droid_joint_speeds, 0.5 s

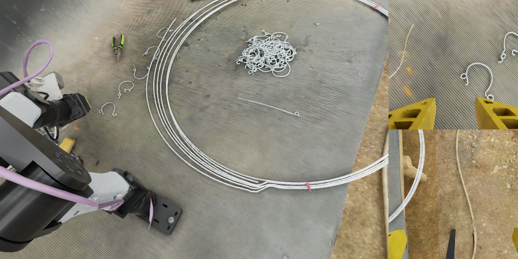R joints -13 77 96 -83 -6 -11, 276 -336 306, 46 0 -89, -1 -100 0, 94. L joints 75 72 42 -26 17 19, 129 578 110, 42 45 -79, 76 -65 3, 35. Camera 53 14 568, 29 40 -87, 47 -85 -24

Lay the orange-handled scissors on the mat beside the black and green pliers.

[0.00, 0.00, 0.00, 0.00, 0.00, 0.00, 0.00, 0.31, 0.13, 0.15, -0.11, -0.11, -0.09, 0.54]
